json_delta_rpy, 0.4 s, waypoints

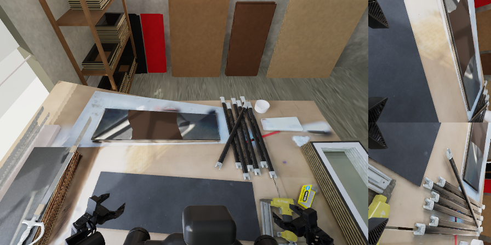R 269 -435 140, 74 32 -59, 40 -92 0, 103. L 273 432 145, 75 -33 -58, -41 -91 -2, 103. Camera -45 55 1185, 65 3 -76, 5 -100 0

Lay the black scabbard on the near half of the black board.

{"left": {"position": {"x": 1.6, "y": 39.7, "z": -7.0}}}
